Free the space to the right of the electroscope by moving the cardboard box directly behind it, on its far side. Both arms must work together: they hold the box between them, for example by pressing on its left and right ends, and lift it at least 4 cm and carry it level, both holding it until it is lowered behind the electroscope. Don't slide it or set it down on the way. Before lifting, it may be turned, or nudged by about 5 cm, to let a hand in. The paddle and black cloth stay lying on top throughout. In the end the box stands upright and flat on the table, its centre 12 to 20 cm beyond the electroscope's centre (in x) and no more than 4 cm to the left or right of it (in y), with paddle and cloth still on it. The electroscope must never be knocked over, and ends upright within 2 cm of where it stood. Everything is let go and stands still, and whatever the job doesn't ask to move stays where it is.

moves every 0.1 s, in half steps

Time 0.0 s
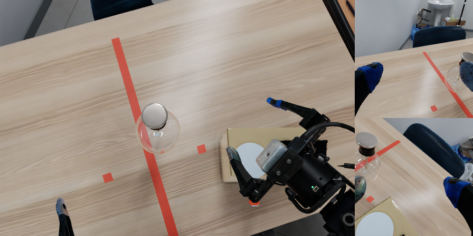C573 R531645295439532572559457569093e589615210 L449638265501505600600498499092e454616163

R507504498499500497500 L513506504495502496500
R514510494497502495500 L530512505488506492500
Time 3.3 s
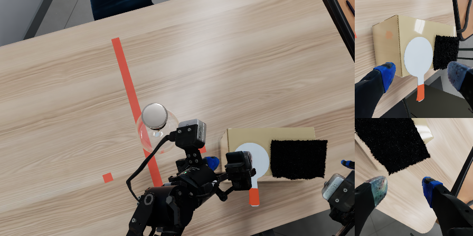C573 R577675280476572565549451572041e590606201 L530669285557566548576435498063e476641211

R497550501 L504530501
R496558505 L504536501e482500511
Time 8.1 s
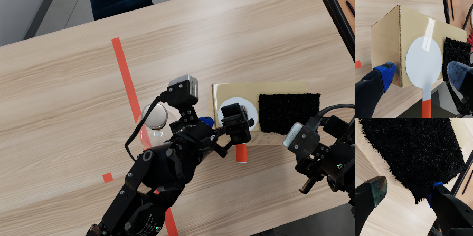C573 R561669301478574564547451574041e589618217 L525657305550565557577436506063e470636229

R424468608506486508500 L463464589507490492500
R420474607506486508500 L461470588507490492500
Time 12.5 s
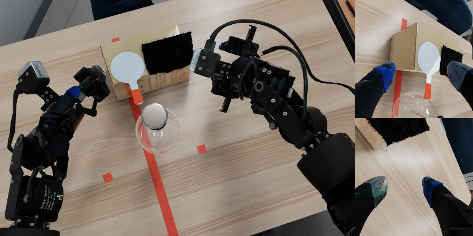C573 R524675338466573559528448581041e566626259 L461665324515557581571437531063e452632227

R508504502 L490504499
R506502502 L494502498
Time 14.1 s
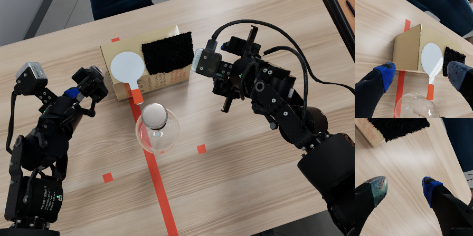C573 R524675338467573559528448581041e566626259 L460666324514558580571438533063e452632227

done
